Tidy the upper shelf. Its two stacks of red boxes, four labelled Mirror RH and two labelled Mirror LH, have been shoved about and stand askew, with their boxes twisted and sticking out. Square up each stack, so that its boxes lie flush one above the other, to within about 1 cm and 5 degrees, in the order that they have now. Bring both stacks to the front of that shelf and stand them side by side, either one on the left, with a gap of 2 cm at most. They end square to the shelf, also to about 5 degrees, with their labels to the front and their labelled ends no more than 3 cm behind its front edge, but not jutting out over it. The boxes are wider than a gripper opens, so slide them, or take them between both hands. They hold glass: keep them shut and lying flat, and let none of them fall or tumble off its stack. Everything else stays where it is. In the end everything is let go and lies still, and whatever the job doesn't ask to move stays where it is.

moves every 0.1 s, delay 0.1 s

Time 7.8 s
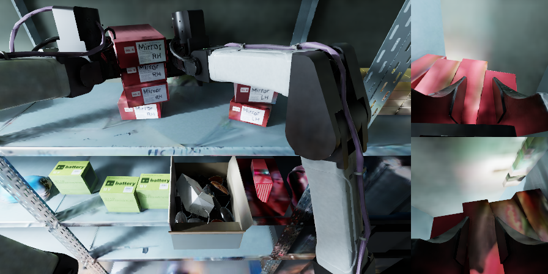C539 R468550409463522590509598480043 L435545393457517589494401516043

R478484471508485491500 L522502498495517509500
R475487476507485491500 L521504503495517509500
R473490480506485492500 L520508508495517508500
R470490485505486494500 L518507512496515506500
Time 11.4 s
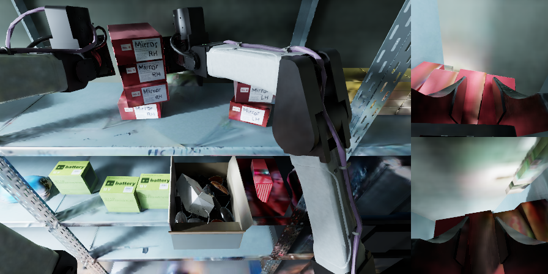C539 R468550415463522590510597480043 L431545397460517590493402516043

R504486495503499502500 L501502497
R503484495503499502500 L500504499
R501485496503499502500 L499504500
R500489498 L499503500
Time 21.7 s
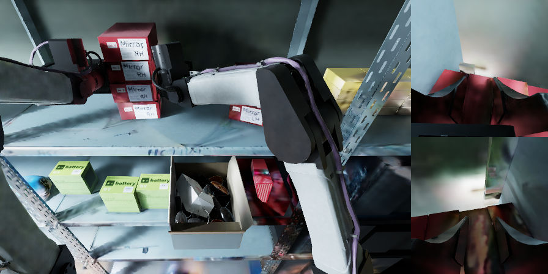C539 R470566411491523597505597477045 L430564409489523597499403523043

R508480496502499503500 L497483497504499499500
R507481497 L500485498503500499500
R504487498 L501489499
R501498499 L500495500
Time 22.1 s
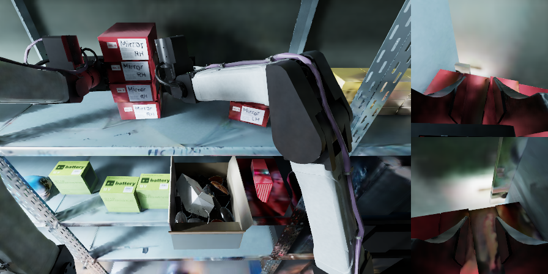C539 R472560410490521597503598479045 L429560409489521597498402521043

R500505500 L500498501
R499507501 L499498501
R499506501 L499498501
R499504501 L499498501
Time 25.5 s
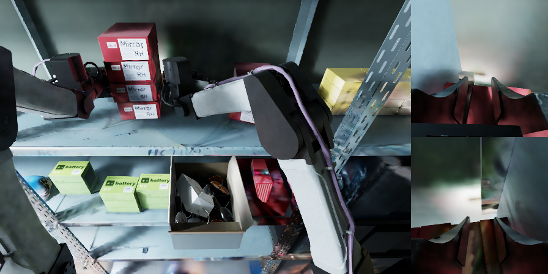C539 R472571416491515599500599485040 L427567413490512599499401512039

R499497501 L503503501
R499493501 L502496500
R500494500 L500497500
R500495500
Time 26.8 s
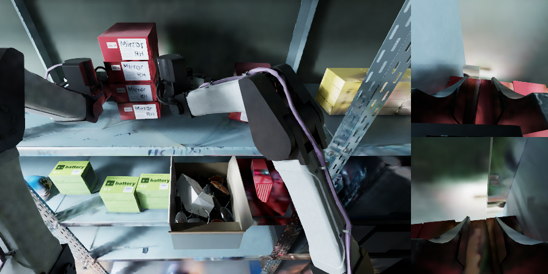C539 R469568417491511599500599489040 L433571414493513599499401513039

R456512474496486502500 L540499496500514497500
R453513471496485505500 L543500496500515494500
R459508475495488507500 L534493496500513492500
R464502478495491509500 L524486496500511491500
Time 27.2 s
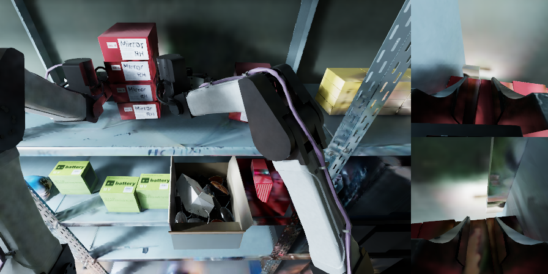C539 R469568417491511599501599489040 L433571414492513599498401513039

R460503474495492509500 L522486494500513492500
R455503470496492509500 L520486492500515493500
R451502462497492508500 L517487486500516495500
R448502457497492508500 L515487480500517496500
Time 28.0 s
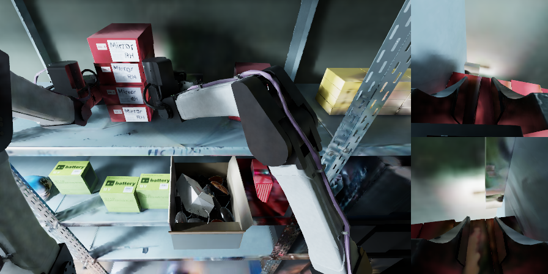C539 R466569412500513599497599487040 L429572409497515599492401514039

R451502443497484507500 L530487472501517498500
R451501445497483506500 L530487474501517498500
R450499441497483506500 L531487472502517498500
R450497439497482506500 L533488470501518497500
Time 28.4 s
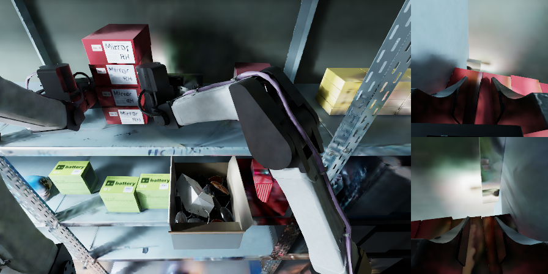C539 R465570407503513599496599487039 L427571403498515599493401515038

R451496443497482507500 L534488474501518497500
R452494441498482507500 L535488472501518497500
R453493440498482508500 L536488470501519496500
R454493444498481508500 L537488472501519496500
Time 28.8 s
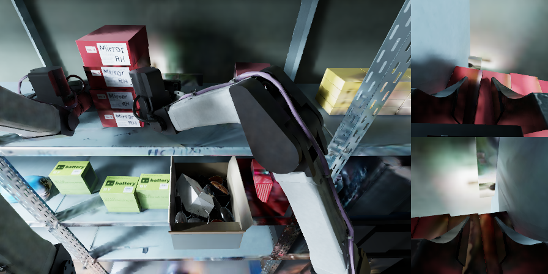C539 R464571401504514599497599486039 L426571398498515599494401515038

R454491442498481509500 L538489470501519496500
R455491441498481509500 L539489469501520496500
R456490445499481509500 L539490472501520496500
R456489444499481509500 L539490471500520495500
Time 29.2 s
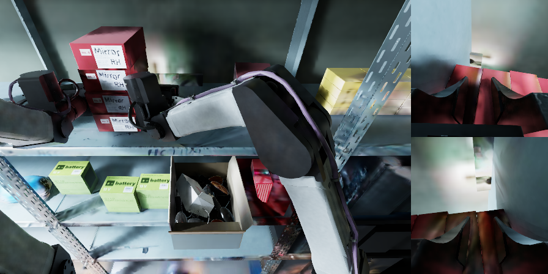C539 R463572394503515599498599485039 L425571392498514599494401514038

R457488444499482510500 L540490471500520495500
R458488444499482510500 L540491470500520495500
R458487446499482511500 L540491472500520495500
R459487453499482511500 L542492478500520494500
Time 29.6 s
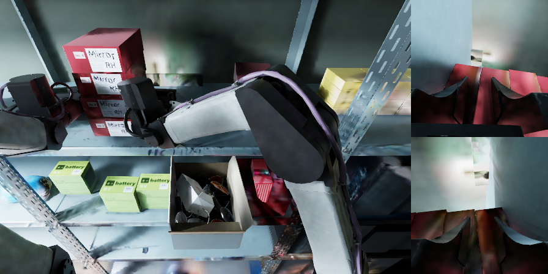C539 R462573389503515599499599485039 L424571387498514599495401514038

R460486458499482511500 L543492483500521494500
R472491469499486510500 L531498488500515494500
R484497478500491509500 L519504492500510495500
R486498479500492509500 L516506493500509495500
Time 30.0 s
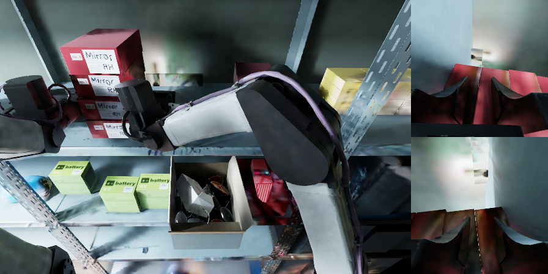C539 R462573387503515599498599485039 L424571385497513599496401513038

R495498484500496507500 L507506495499506495500
R503498489499498504500 L499506497498503495500
R508498492499500503500 L493506498498501496500
R510498493499501502500 L492506499498500497500
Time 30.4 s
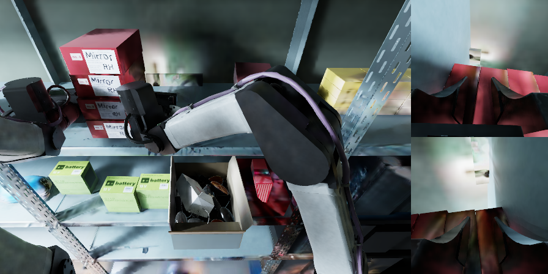C539 R462573387503514599494599487039 L424570384497511599494401511038

R513496495499501500500 L490505499498500499500
R517494496499502499500 L488502499498499502500
R519492497500502498500 L487500499499499503500
R519491496500502498500 L489500500499500503500
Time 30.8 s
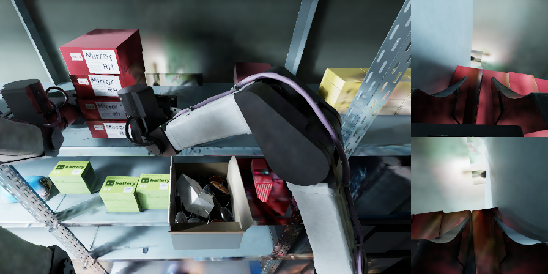C539 R463575386503515599495599486039 L422572384496512599493401512038

R517490496500501496500 L491499500499501505500
R514489495500499494500 L493499500499503508500
R509488493500498495500 L497497501499504507500
R505488492500497498500 L501497501499505505500
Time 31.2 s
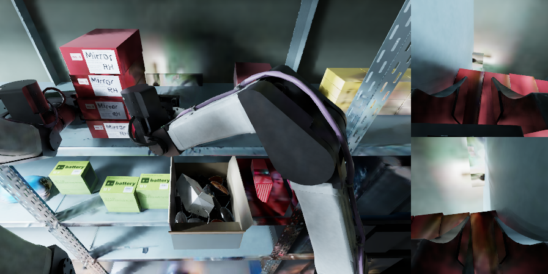C539 R465575387504515599498599485039 L420572384495513599496401512038

R501488491500496500500 L504497501499505503500
R501488491500496501500 L503496501499505502500
R502488491500497501500 L502496502499504502500
R504488492 L501496502499503502500
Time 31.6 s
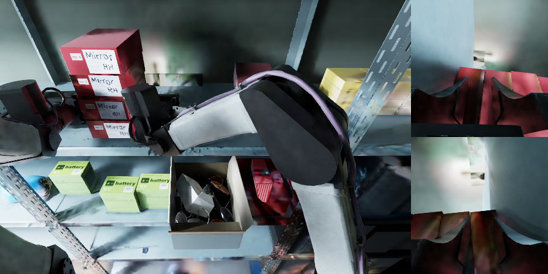C539 R464575386503515599501599485039 L421572384498513599499401513038

R504488493 L500496502499503502500
R505488493 L499496502
R505488493 L499496502
R504490494 L498497502
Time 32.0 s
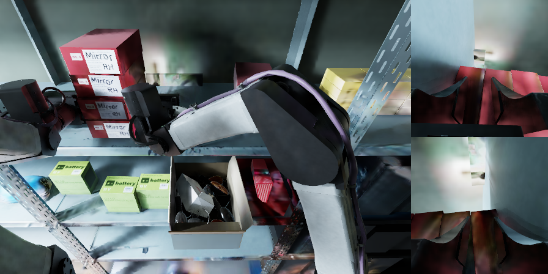C539 R465574386502515599500599485039 L422572384500513599500401513038

R502495496 L498499501
R501502498 L497502500
R500507498499499498500 L498502500
R500507499
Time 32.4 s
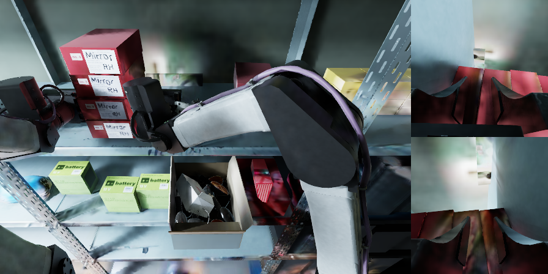C539 R466570385501513599498599487039 L422571384501513599501401513038

R499503499
R499500500 L500498500
L500498500
L500498500
L500498500
hold
R499499512500496500500 L500498512501503500500
R498498524500492500500 L501497524501507500500
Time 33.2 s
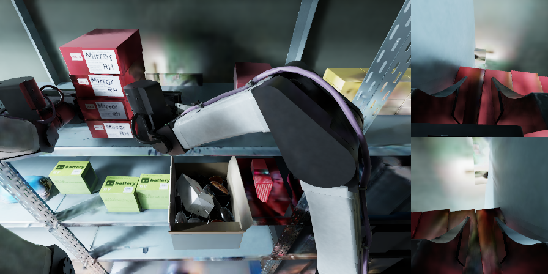C539 R466572385501514599500599486039 L422572384501514599501401514038

R495497537501487500500 L504498536501514500500
R494495548502483501500 L509499540500518500500
R490496541502484501500 L510500530500517500500
R480505538501480500500 L514501528499519500500
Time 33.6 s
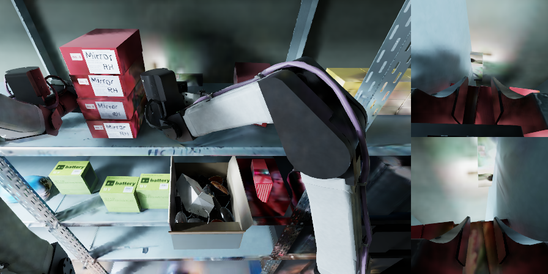C539 R468569395491514599502599486039 L421570397512512598502401512038

R473511537500476499500 L518504528498522500500
R471511527500479499500 L518506521498519500500
R476512516500485499500 L520510507497514500500
R480514506499491498500 L521512496496509499500
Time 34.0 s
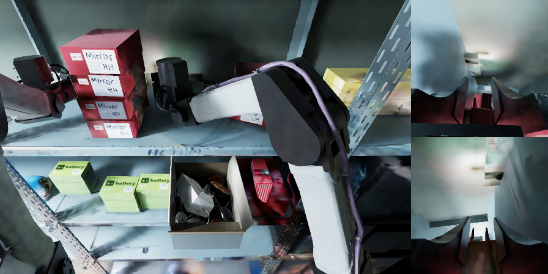C539 R463568404474513596503599487039 L423568407527511596505401510038

R480515504499495498500 L518509496497506499500
R476515499498494499500 L523508496497506499500
R471517494498493499500 L530508495497508499500
R469517489498491499500 L535508493497511498500
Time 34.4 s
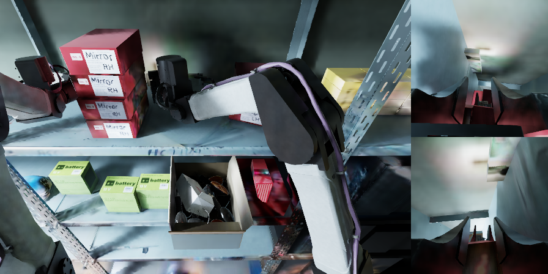C539 R459567405468512594504599489039 L426569406532512594506401510038

R468517488498490500500 L536508491497512498500
R469517485498490499500 L527508489497509498500
R468517482498490499500 L525508486497509498500
R468516476498489499500 L525508481497509498500
R467516470498489499500 L525508475496509498500
R468516465498489499500 L525507469496509498500
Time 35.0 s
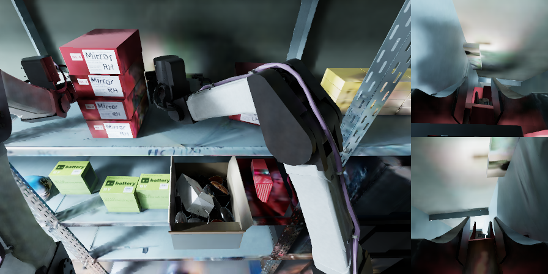C539 R458567404467512594503599489039 L429569406535512593506401510038

R469515459497489499500 L525504465497510498500
R469513459497488499500 L527502467498511498500
R469509461498488500500 L528500469498512498500
R469506467498488501500 L529500475499512498500
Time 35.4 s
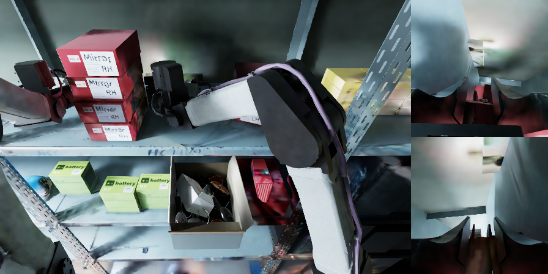C539 R458569400468513594504599488039 L428571401533513593505401512038

R470505470498488501500 L529500478499512498500
R479505483499491501500 L521500486499509499500
R487506491499494500500 L515500491499506499500
R492507497499497500500 L510500494499504499500
R493507499499497500500 L509500495500503499500
R499507501499500500500 L503501496500500500500
R503508502499502500500 L498501496500498500500
R507509504498504500500 L495502497500496500500
R510509505498505500500 L494502497500496500500
R512509505498506500500 L492502497500494500500
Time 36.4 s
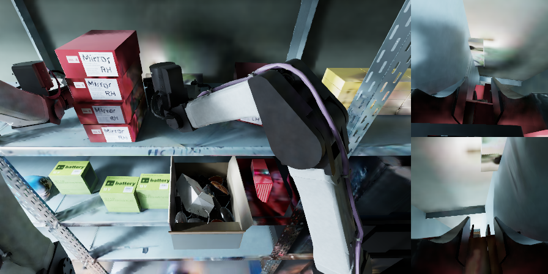C539 R458570399468513594505599488039 L428571400533513593505401512038

R514508506499507500500 L489502498500493500500
R515506504499509500500 L489502497500491500500
R515503501499511501500 L489502496500489499500
R514500500500511502500 L491501495500489499500
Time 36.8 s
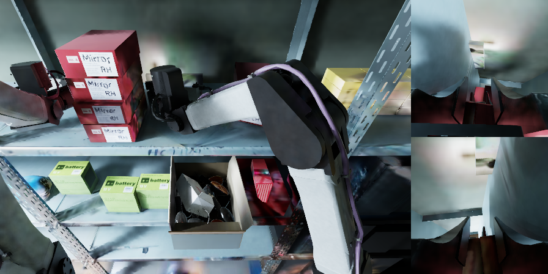C539 R459572399471515594506599486039 L426571400531514594505401513038

R511497500500509503500 L493498495501491499500
R508494500500507503500 L495492495502494500500
R507492501501505504500 L497490495503495500500
R506492501501504503500 L498490495503496500500
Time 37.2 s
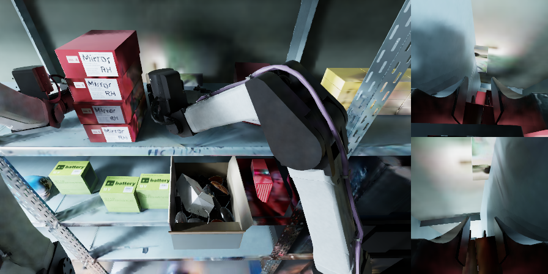C539 R461574399477516596507599485039 L424574400526516595504401516038

R505492501501504503500 L498490495503496500500
R504493500500503503500 L499491496503497500500
R503495500500502503500 L499495498
R501497500
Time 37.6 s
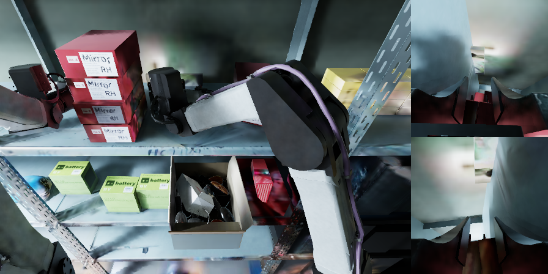C539 R463572399480515597505599486039 L424571399523513596504401513038

L501502500
R500502500 L501502500
R499503500 L501502500
R499503500 L501502500
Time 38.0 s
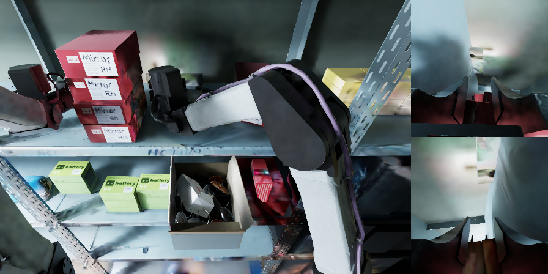C539 R463571399481514597503599486039 L423571399522513597504401512038

R499503500 L501502500
R499503500 L502502500
R499502500 L501502500
R499502500
R499502500
R499502500
R507497498500501499500 L494496498499499500500
R515492497 L486491496499497500500
R515475493498505499500 L486474490498493500500
R512456491498508500500 L488458485497489500500
R510441490498511501500 L493443482497486500500
R506433488499512502500 L495439481496484500500
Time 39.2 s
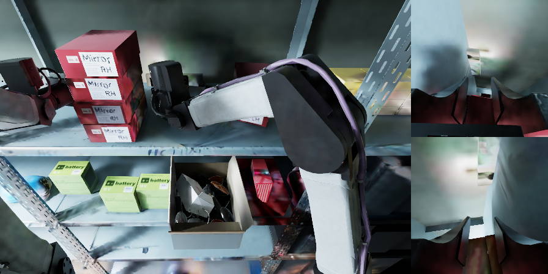C539 R466567397485518597505598483039 L421564395516514598503401513038

R504442488498512501500 L497448485495484499500
R504454490496512499500 L503461488493485498500
R506478495496509498500 L503483494492490497500
R507496499496507497500 L500498498492493497500
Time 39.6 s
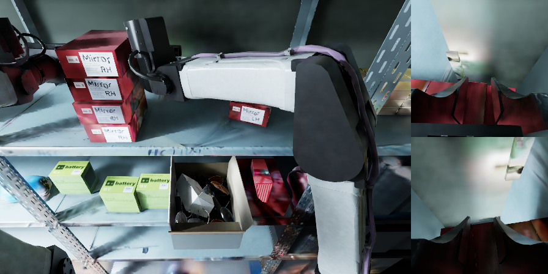C539 R464545392492516598499599484039 L421545390502512599503401512038

R507512502496505496500 L496504500493496497500
R505509503497504497500 L498502501495497498500
R503505504498503498500 L499497501497499499500
R502503504 L500494501
